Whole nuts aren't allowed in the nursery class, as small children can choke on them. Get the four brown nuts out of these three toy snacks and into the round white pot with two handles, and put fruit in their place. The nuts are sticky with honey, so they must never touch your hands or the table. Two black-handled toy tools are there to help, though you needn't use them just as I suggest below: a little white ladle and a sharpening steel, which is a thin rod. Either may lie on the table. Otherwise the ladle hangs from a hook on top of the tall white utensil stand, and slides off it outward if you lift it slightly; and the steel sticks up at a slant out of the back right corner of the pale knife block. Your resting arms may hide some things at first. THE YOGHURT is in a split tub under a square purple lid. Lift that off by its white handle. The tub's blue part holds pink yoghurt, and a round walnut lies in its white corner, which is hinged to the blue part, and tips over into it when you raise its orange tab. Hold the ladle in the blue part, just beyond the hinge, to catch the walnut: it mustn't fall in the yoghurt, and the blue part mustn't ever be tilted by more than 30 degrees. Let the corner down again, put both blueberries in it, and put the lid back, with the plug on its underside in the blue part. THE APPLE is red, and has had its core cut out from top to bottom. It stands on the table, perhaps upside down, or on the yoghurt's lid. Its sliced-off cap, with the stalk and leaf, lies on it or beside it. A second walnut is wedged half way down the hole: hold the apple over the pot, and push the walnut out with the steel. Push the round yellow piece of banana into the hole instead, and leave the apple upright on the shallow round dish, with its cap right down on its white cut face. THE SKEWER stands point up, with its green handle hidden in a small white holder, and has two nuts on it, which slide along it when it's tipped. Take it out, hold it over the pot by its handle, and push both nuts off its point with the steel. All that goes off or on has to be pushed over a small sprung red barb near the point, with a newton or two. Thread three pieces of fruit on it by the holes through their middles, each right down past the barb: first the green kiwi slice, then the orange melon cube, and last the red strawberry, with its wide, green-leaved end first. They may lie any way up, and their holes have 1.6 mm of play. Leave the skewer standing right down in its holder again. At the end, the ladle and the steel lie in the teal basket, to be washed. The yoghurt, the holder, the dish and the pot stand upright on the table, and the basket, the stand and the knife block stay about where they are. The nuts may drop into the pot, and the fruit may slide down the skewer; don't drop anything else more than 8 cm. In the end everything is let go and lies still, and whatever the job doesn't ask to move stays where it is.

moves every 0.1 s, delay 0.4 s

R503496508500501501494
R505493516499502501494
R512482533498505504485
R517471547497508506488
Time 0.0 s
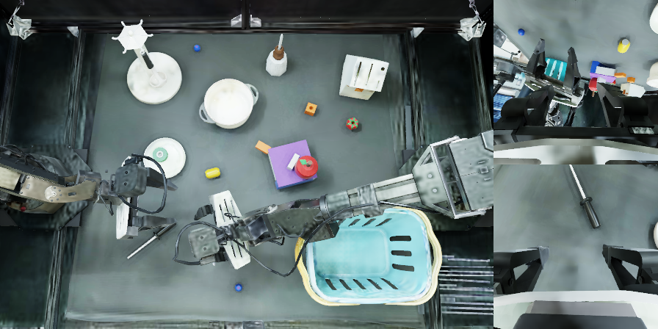C578 R477700253431572491528516405061 L466680267583555494492523597061

R525466555497510508486
R530467558497511508492
R533470558498511508495
R535473557498512508500
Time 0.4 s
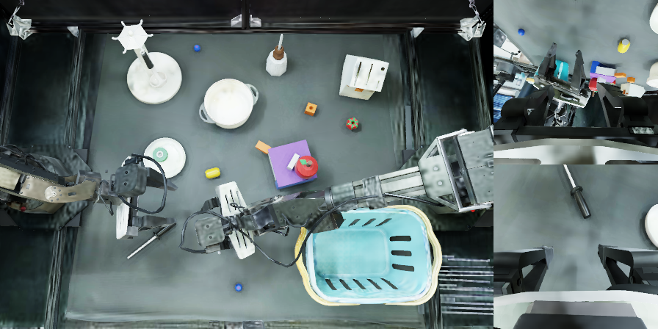C578 R480700260431572493525515404047 L466680267583555494492523597061

R532476559498513509500
R529478561499513510500
R527480563499514510500
R529481563498514510500
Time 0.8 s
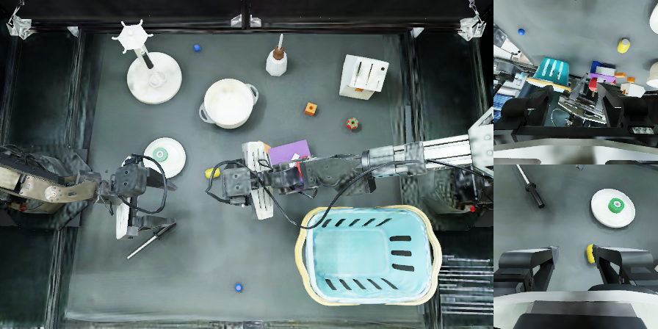C578 R489692278426567500513514402036 L466680267583555494492523597061

R533482561497514510500
R537483558499513510500
R539484554499512510500
R540485553499513510500
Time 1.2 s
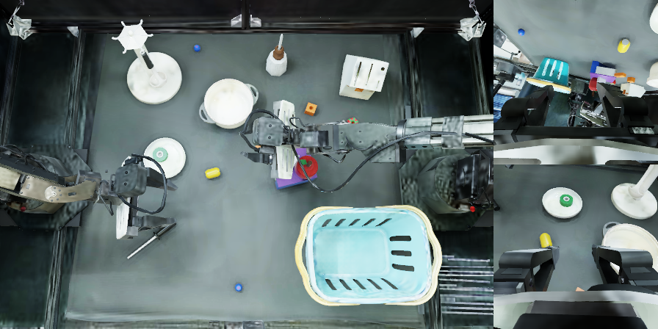C578 R501684303420558513493513401036 L466680267583555494493523597061

R536491556499513510500
R530496558499513510500
R524502560498513510500
R521508560498512509500
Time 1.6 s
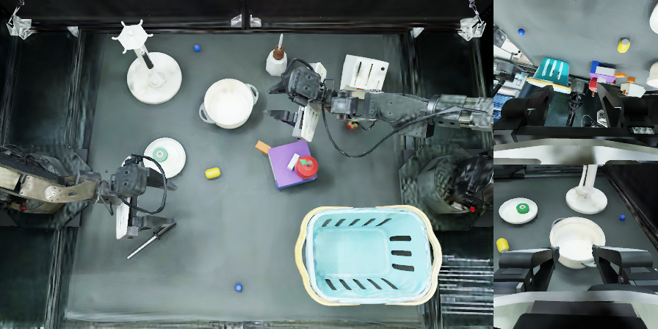C578 R514678324417549526474508404036 L466680267583555494493523597061

R516507547499510507500
R511502536500507506500
R503500519501503503500
R499498509
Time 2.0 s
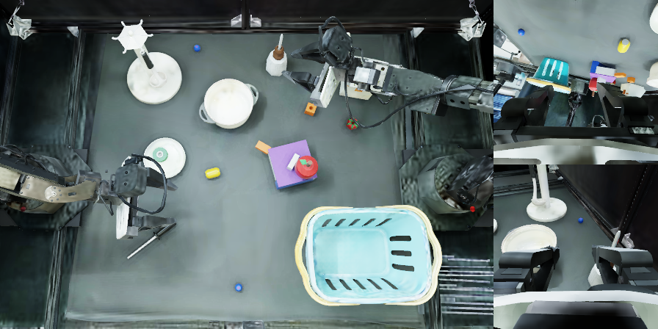C578 R525677345417540539458503409036 L466680267583555494493523597061

R497498504
R497498503
R497498503
R496498502
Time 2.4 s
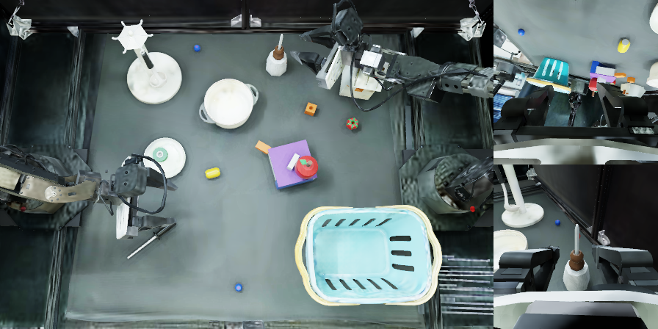C578 R529679356418536545451500413036 L466680267583555494493523597061

R497498502
hold
hold
hold
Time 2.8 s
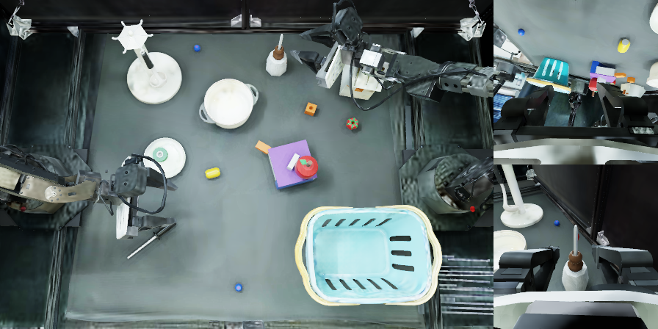C578 R529679356418535546451500413036 L466680267583555494493523597061

hold
R497501501
R495502503
R490504505499500501500
R486504506
R487503504
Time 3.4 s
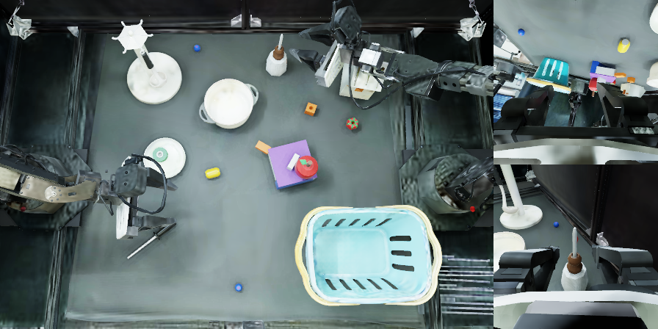C578 R529679357418535546451500413036 L466680267583555494493523597061

R488503502
R490502503
R491503503
R491503502
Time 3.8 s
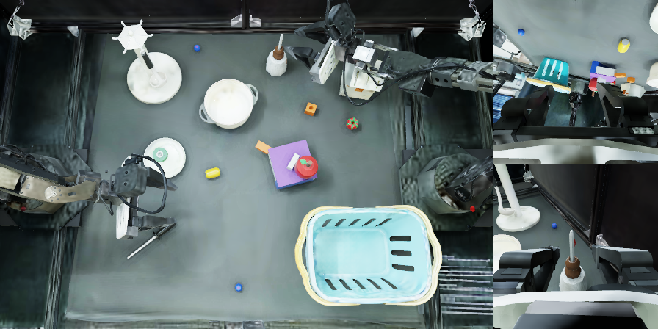C578 R526680359418535546450499413036 L466680267583555494493523597061

R493502500
R493501500
R492501501
R493501500
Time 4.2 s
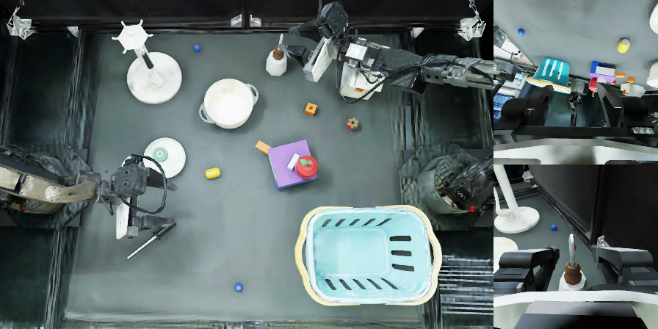C578 R523682361418535546450499413036 L466680267583555494493523597061

R496501499
R497501498
R498500498
R498499498
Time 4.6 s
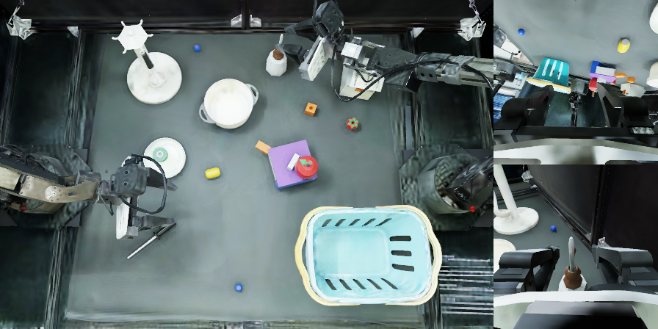C578 R521682362418535546450499413036 L466680267583555494493523597061

R498499498
R499499498
R499499499
hold
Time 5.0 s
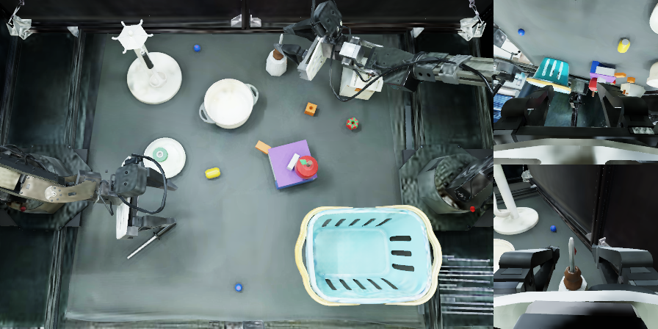C578 R521683362418535546451499413036 L466680267583555494492523597061

R500499500501500500464
R500499500500500500464
R500499500500500500478
R500500500500500500495
R500499500500500500495
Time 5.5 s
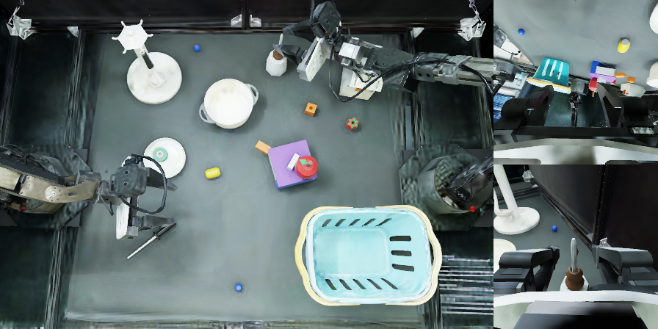C578 R520683362418535546451499413029 L466680267583555494492523597061

R500498500500500500495
R500500499
hold
hold
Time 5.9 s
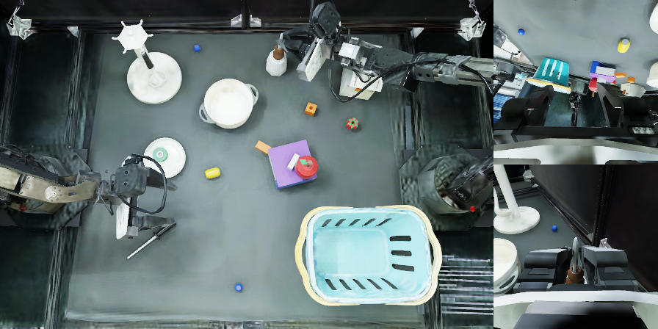C578 R520683362418535546451500413006 L466680267583555494492523597061

hold
R501498500 L507499505501498500495
L514497510502496499495
R500496501 L530493524504493498486
R500496501 L542490534506490496489
R500493501 L550491545507488496489
R500491501 L551492549508488496494
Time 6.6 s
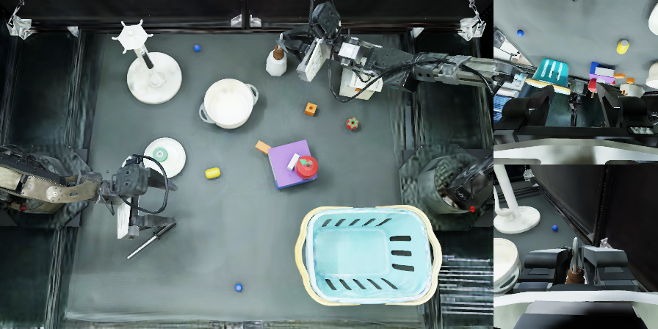C578 R520683361418535545451500413006 L467680268583556495491522597058

R500488501 L549494554508489496500
R500488501 L548495555508489496500
R500487502 L544498559507490496500
R500487502 L542500560507491495500
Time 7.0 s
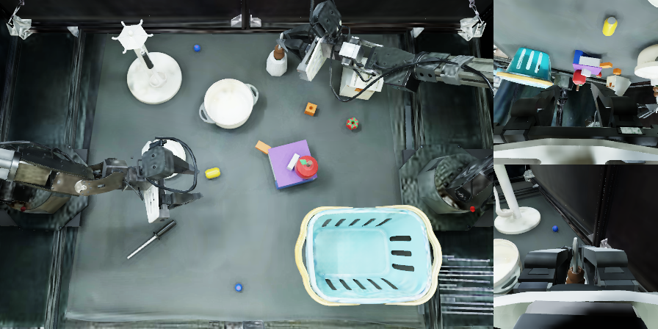C578 R520681361418535545451500413006 L480680280583554508480516597043

R500487502 L537502563507491496500
R500487502 L534504564507492496500
R500490502 L530506565506493496500
R500493502 L527507566506493496500
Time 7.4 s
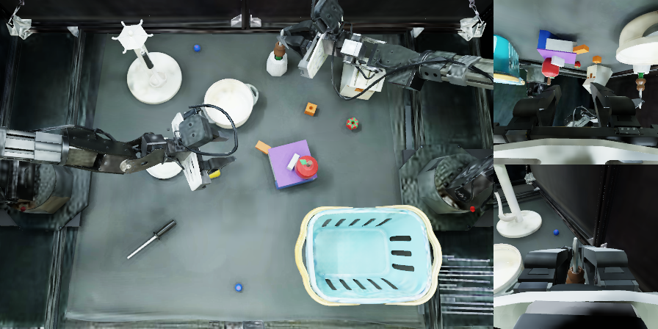C578 R520678361418535545451499413006 L494681297583552522468510594041

R500496502 L522509568506493496500
R500497502 L518511567505494496500
R500498502 L513512565505495497500
R500497502 L510511563505495497500
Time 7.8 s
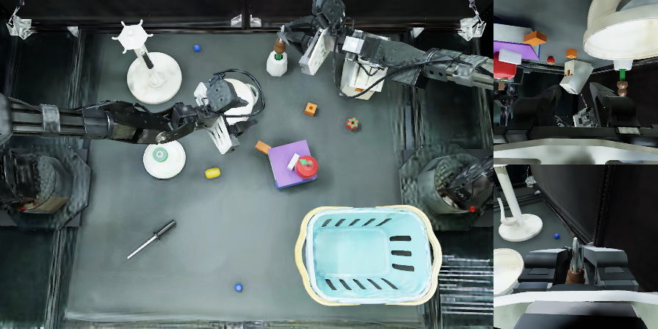C578 R520675361418535545452500413006 L506687322580548535458505591041

R501499502 L506506548504497497500
R501499502 L504500535503498497500
L504493518503499497500
L505488509502500497500
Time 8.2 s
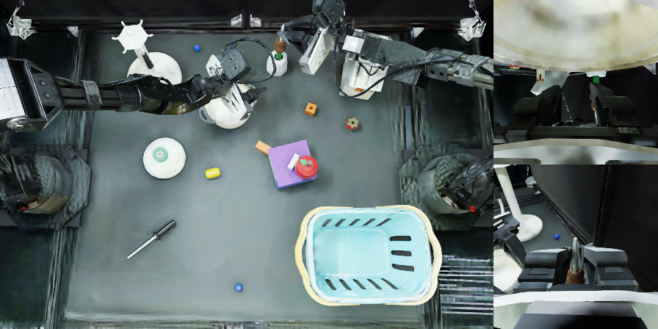C578 R520674361418535545452500412006 L510695344578546543451501587041

L505485504502500497500
L504485503502500497500
L503486502501500497500
L503487502
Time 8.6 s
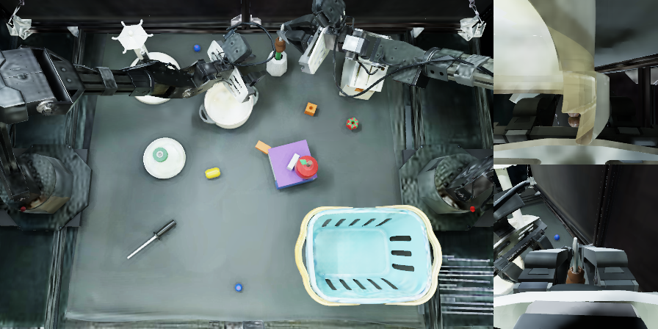C578 R520674361418535545452500412006 L510700355576546546449500586041

L503487502
L502488502
L502489502
L501491501
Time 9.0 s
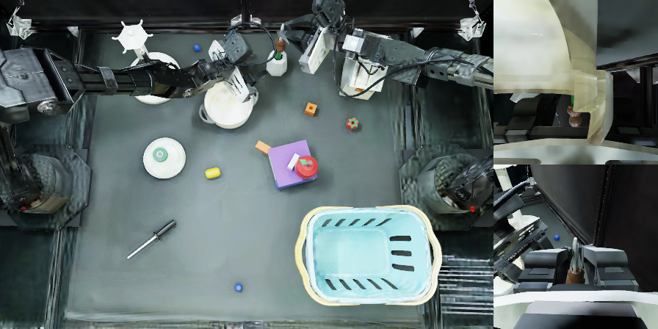C578 R520674361418535545452500412006 L511700355577545545449500586041

L500494501
hold
hold
hold
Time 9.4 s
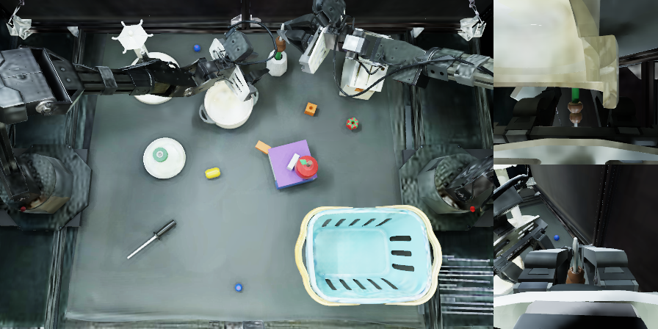C578 R520673361418535545452500412006 L511698355578543546449500586041

hold
hold
L502501501
L504500502
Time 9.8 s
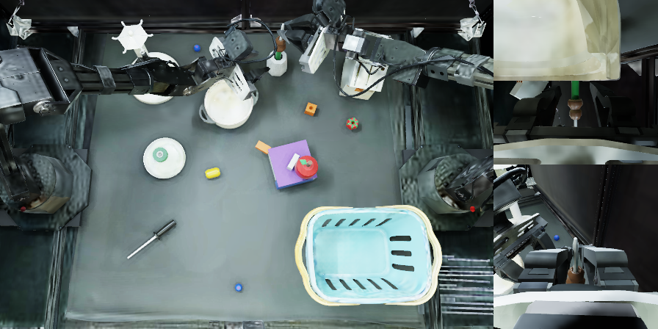C578 R520673361418535545452500412006 L511697355578543546449500586041

L508501504
L511503506
L514508506
L514511507
L510512504499500502500
L509511503
L509510503
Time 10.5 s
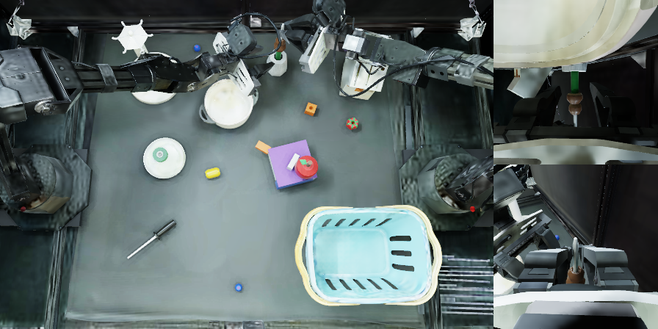C578 R520673361418535545452500412006 L515694357579541546449500586041

L509511502
L507511501
L507511501500501502500
L507511501
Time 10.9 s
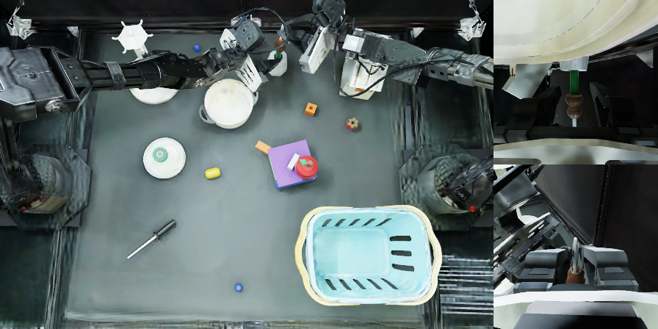C578 R520673361418535545452500412006 L518694360579540547449501586041

L508511501
L506511500
L505511499
L503511498
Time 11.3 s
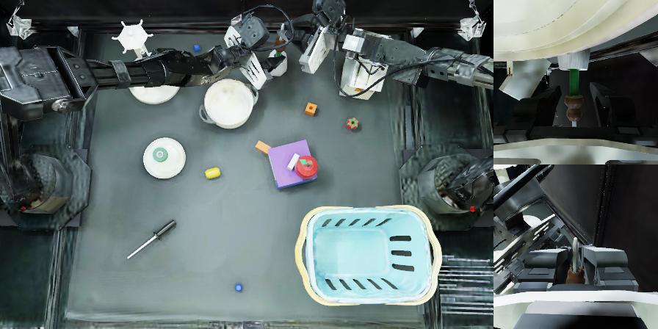C578 R520673361418535545452500412006 L521694361579540547449501586041

L502511498
L501511497
L501511497
L501511497
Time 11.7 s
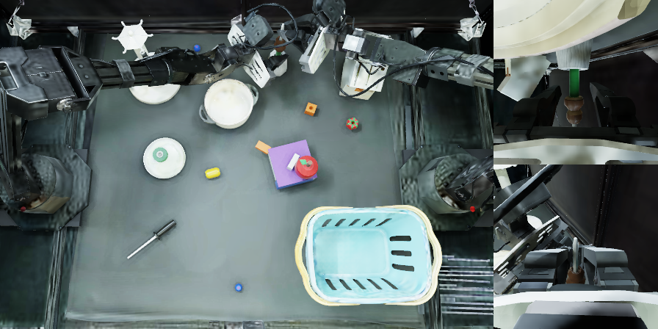C578 R520673361418535545452500412006 L523694362579540547449500586041

L501510497
L500508498
L501504498
L501502498500500500460
L500501499500500500460
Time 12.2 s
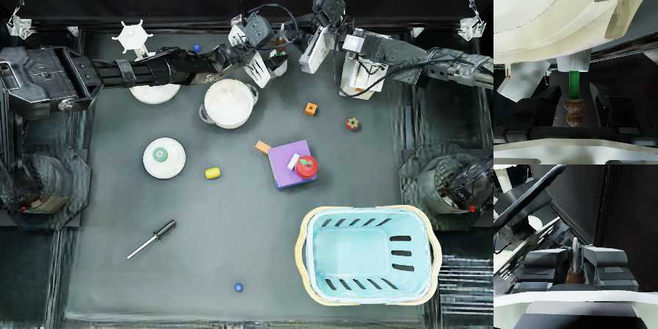C578 R520673361418535545452500412006 L523695362578541547449500586041

L501501499500500500474
L500501500500500500489
L500500500501500499490
L500500499500500499490
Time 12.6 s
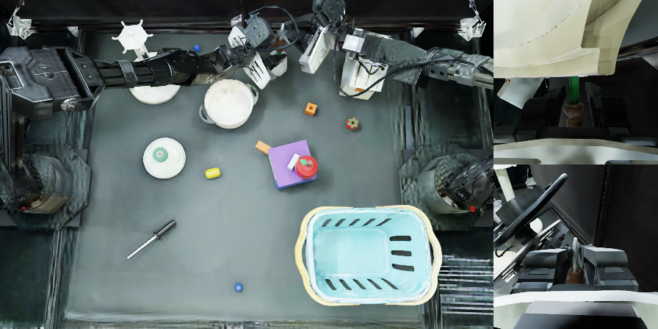C578 R520673361418535545452500413006 L523696362578542547449500586019

hold
hold
hold
hold
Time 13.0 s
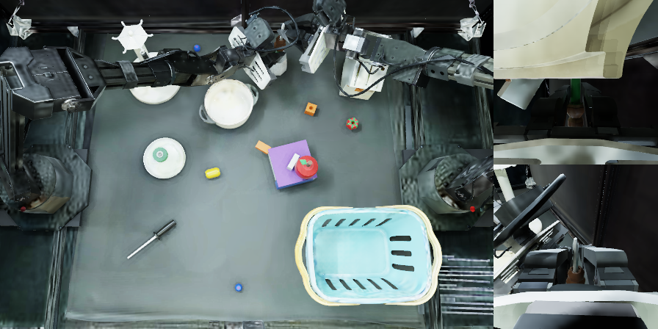C578 R520673362418535545451500413005 L523696362578541547449500586012

hold
hold
R499500499500500500514
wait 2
R500500499500500500490
